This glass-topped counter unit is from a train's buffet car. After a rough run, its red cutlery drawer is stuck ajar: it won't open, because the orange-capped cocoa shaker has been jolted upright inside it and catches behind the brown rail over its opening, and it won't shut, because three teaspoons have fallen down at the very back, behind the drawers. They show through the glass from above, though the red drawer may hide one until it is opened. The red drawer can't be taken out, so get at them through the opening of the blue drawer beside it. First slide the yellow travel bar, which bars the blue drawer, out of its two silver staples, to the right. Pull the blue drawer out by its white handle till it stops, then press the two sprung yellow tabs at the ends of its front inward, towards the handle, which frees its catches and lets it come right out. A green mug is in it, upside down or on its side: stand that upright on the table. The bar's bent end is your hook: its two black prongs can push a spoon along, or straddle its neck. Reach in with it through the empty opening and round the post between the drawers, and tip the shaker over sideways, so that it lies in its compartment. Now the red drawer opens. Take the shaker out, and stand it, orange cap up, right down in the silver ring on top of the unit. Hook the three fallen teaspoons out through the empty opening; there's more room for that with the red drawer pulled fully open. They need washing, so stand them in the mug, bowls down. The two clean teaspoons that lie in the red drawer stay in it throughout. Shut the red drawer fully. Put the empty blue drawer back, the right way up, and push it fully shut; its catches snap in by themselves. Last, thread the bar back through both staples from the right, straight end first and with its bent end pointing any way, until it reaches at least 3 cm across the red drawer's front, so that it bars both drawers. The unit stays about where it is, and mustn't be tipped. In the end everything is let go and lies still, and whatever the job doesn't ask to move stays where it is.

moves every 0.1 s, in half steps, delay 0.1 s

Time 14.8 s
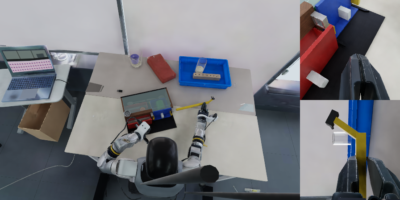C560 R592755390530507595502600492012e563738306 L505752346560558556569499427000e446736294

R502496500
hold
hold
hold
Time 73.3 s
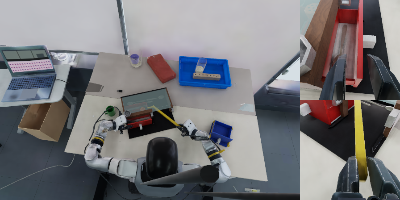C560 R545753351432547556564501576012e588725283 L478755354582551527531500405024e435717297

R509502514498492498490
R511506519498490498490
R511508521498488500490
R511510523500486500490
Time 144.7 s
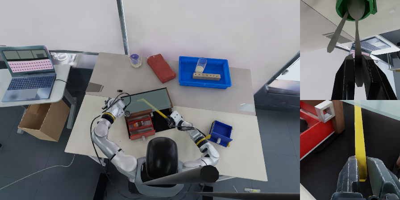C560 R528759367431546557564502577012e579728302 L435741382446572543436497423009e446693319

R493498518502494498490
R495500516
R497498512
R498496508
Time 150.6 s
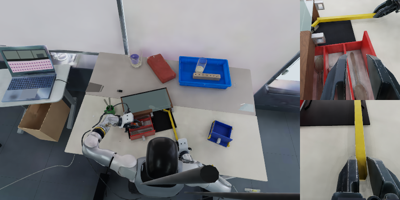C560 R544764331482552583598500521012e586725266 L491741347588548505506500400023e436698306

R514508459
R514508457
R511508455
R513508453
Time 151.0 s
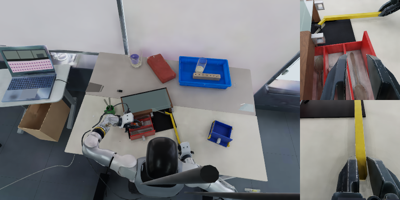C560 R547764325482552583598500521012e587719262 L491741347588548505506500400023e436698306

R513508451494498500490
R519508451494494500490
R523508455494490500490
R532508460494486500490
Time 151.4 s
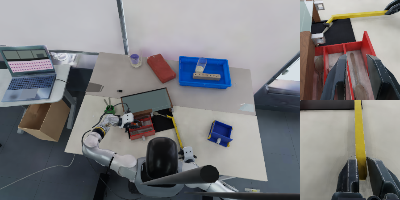C560 R550764320480553583597500523012e588714259 L491741347588548505506500400023e436698306

R540510464494482500490
R548510471494480500490
R557510477492478500490
R561510482492478498490
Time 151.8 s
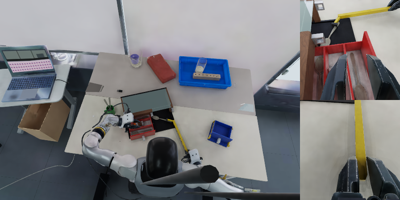C560 R557764316470553580594500535012e590706261 L491741347588548505506500400023e436698306

R565510484490478499490
R559512486488478497490
R555512487488480495490
R539514488488482495490
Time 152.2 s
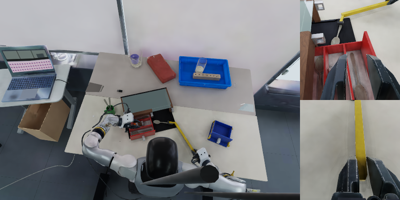C560 R567763317459554574587500549012e592701266 L491741347588548505506500400023e436698306

R525516486488484497490
R509518487488488497490
R499518486488490497490
R491518484488492497490
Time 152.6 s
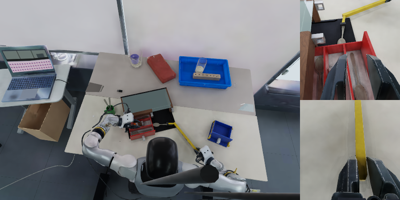C560 R569763318452554569582499558012e592701267 L491741347588548505506500400023e436698306

R487518483488492497490
R491514481494494502490
R497510478502498508490
R503500478502502506490
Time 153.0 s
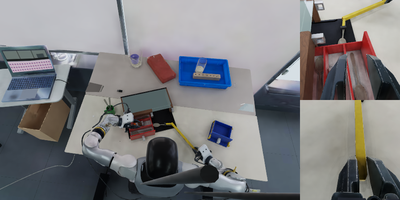C560 R567763319448553567579500561012e592701268 L491741347588548505506500400023e436698306

R507490480500504502490
R509486481494506498490
R511482489496512500490
R524488497496518502490
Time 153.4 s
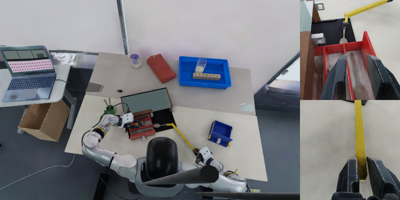C560 R567760317449552569580500560012e592700267 L491741347588548505506500400023e436698306

R532492500498522502490
R544498505496522500490
R555502509494520498490
R563506514494514498490
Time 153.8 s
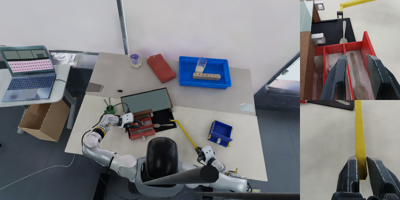C560 R571758319455550574586501552012e592697269 L491741347588548505506500400023e436698306

R563506514494510498490
R559508511494508496490
R552512503492508496490
R544512501494506498490
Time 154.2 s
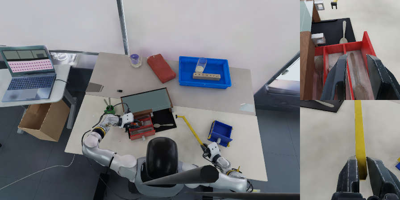C560 R579757323458550576587500549012e592698269 L491741347588548505506500400023e436698306

R538512498494506498490
R534512496492506498490
R532510494492506496490
R530508496494506496490
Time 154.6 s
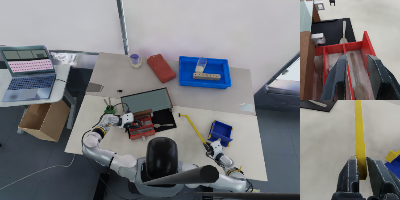C560 R583757325458550576588501548012e592700269 L491741347588548505506500400023e436698306

R530508496494504498490
R528508498496504498490
R524510495494504498490
R519510489494504496490
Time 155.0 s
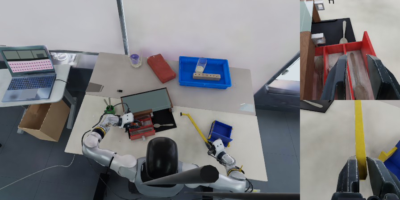C560 R586757327458550576588501548012e592701269 L491741347588548505506500400023e436698306

R515510489494504496490
R515510489494504498490
R513508489496504498490
R513508489496506498490
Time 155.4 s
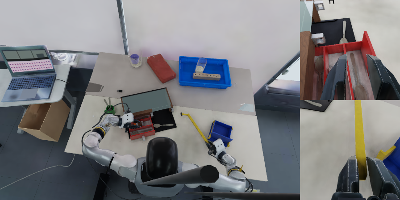C560 R587757327458551575588501548012e592701269 L491741347588548505506500400023e436698306

R510508491496504498490
R506504496
R504502498
hold
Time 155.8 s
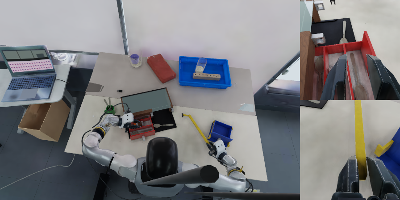C560 R588758326460552575589501547012e592701269 L491741347588548505506500400023e436698306

hold
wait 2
R503506490496506504490 L525498515495502510500
R507512480495514510490 L550496529491504521500
R506516474493518514490 L566498540488504529500
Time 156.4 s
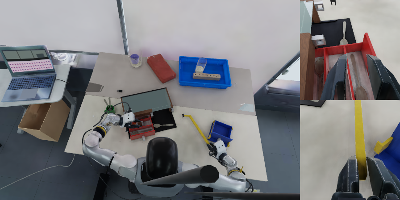C560 R589759324461553575590503544012e592701269 L494740349587550504505499400023e437698308

R503508482497514512490 L538504528491500523500
R495506482497514514490 L538518526491498523500
R491506479497514516490 L544526529496496526500
R486506475497518520490 L562532534494500530500
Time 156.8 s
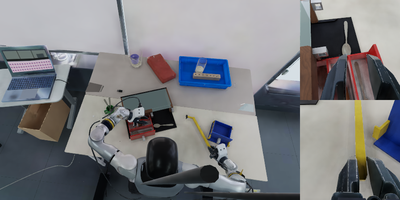C560 R589761320465553577593511535012e592701267 L506742353578562497501494400023e444697317

R491504483499512514490 L534526526495496524500
R489504481499514516490 L533528522498494526500
R489506477497518518490 L543528523502494530500
R486506471495518520490 L555530519502498532500
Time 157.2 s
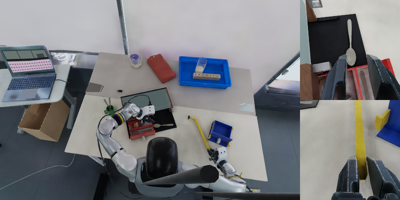C560 R588762316468552579595520525012e591701264 L515747356568573495502492400023e454697325

R487512477497516518490 L547536519502494534500
R489518481499514514490 L545540515504494536500
R489522483499510514490 L543540512506494534500
R491520486498504508490 L527536514508492528500e559512515
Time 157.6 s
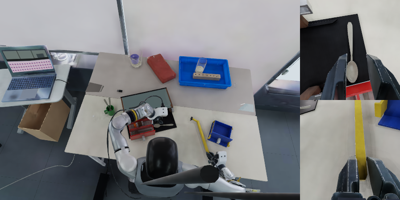C560 R587764313470550582594529517012e591703262 L525754356553585495503493400023e467698331

R493518490 L517532511507494522500
R494514492 L515526511509496517500
R492512492 L511518511509496514500
R492510492 L509516510507496512500
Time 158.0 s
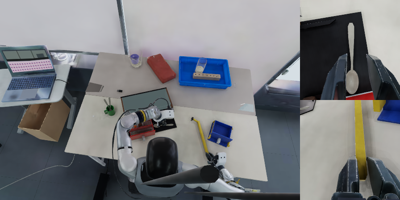C560 R587766313471549582594530515012e590705260 L529760356544590498505495400023e475700333

R494510494 L505514510505498510500
R494508494 L504512508505498510500
R492508494 L503512510507498510500
R492508494 L502514508507498512500
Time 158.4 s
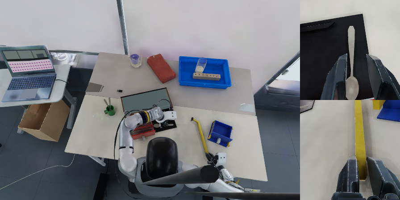C560 R587767313471549582594530515012e590706260 L531762356541591499506496400023e478701333

R492508494 L500512508505498510500
R492506494 L497506510504498508500
R492506494 L493500512504498506500
R492504494 L493500510504500504500
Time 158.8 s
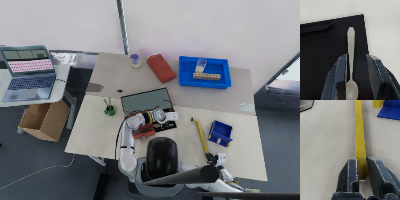C560 R587767313471549582594530515012e590706260 L532764356538593499507497400023e481701333

R492504494 L495498510504500504500
R494502496 L495498510506500504500
R496502496 L496498508
R498502496 L498498504
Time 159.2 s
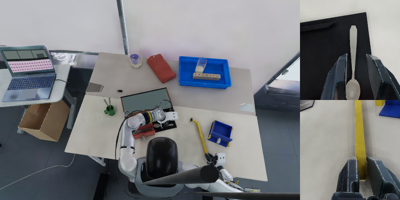C560 R587768312470549582594530516012e590706260 L531764357537593501507498400023e481701333

hold
hold
hold
R500494500498502500540 L500510500
R500488500498500500540 L502520502
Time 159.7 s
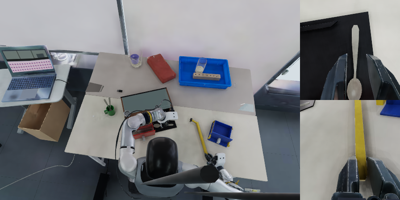C560 R586768312470550581594531516016e590706260 L531764357536593502507499400023e481701333

R506460504504504498540 L504528502
R516438507508510494540 L504530502
R529438512519520487529 L504530502
R541452524531526482514 L504532500
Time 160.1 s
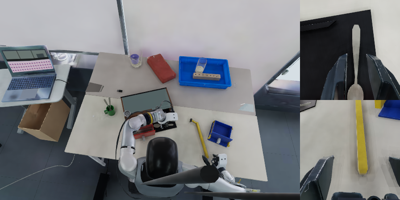C560 R588762310473552581595528514073e590700261 L532768357536593502507499400023e482704333

R551472521531532478500 L502522500
R553484511523532475500 L500512500
R555492513515534475500 L500506500
R557498515509538477500 L500504498
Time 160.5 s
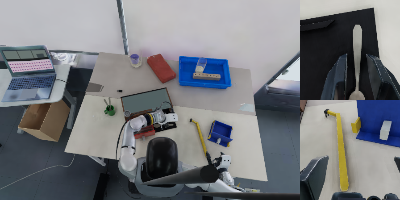C560 R595758313495540592599515499081e589702258 L532771357536593502507500400023e483706333

R553502521501536484500 L500504498
R545506521495534488500 L500504498
R535510520492528492500 L500504498
R519504517496516496500 L500504498
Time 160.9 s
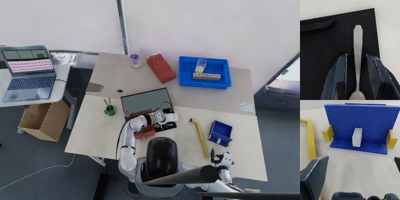C560 R604758316519539590597505478081e589704258 L532771358536593502507500400023e483706332

R515504513496512498500 L498504498
R517502513498512498500 L498504496
R517502515498514498500 L498504496
R517502513498514498500 L500504496
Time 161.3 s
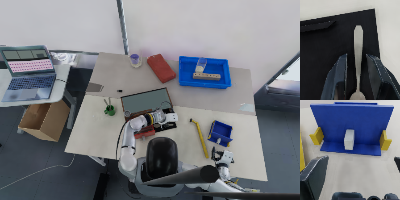C560 R607759318526541588595503470081e590704259 L532771358537593502507500400023e483706332

R517502511496514498500 L498504498
R517502513496512498500 L498504498
R515500513498512498500 L498504498
R511498509500508500500 L498504498
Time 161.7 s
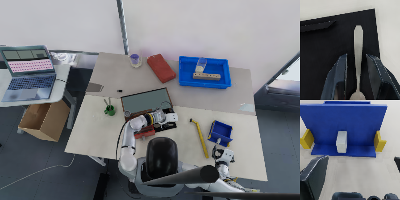C560 R609760319533542584593501463081e590704261 L532771358537593502507500400023e483706332

R504498506 L498504498
R502496506 L500504498
R502496506 L498504498
R502496506 L498504496
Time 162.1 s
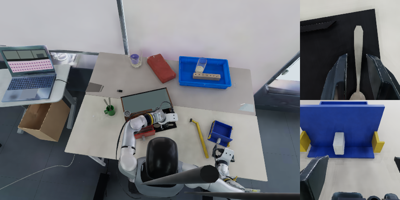C560 R610761320535543583592501461081e590705261 L532771358537593502507500400023e483706332

R502496506 L498504496
R502496504 L498504498
R500496502 L498504498
L498504498
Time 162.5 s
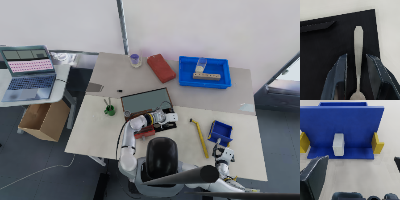C560 R610760320535543583592501461081e590704261 L532771358537593502507500400023e483706332

L498504496
L498504496
L498504498
L498504498
R505506510 L498504498498500500476
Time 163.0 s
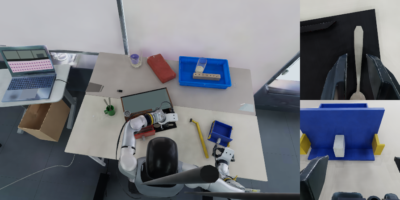C560 R610760320535542583592501461081e591705261 L532771358537593502507500400023e483706332

R509510521 L498504496498500500476
R514514527 L500504492496500500489
R515522519 L500504492496500500491
R515522519 L498492494496500500491
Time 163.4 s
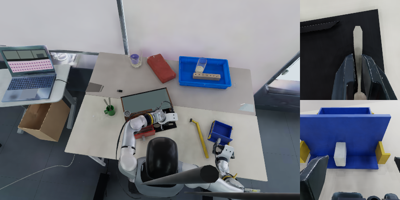C560 R612761325535541584592501461081e591707263 L532771359537593504507501400009e483706333

R515522519 L498480494496500500491
R513518509 L500454494
R508512500 L502434502
R504508496 L504428506
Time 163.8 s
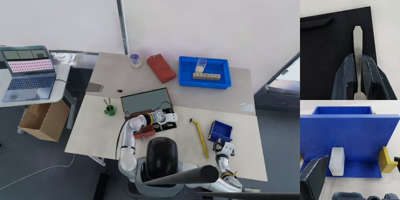C560 R613763328535542584592501461081e591710264 L531768357535594501507498400009e482704333

R502504500 L504450506
R502504498 L504458508
L504458508
L505454510
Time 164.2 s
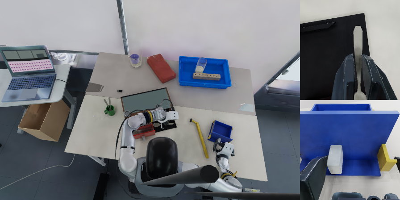C560 R613763328535542583592501461081e591710264 L531761356535594500507497400009e482699333

L508458508504500496491
L508462508504500496491
L508464508506500496491
L507464510506500496491
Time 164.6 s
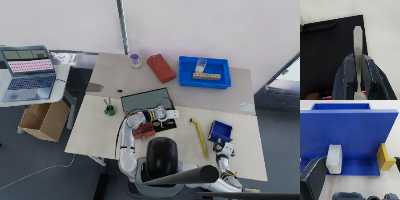C560 R614763328536542583592501460081e591710264 L531757356534594500507497400009e481696333

L509464510506500496491
L507466510504500496491
L508472508504500496491
L507478510504498496491
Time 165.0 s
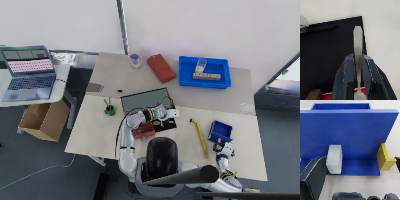C560 R614764328536542583592501460081e591710264 L531755356534594500507498400009e481695333

L507480510506498496491
L509480510506500494491
L509480512506500494491
L509480512506500496491
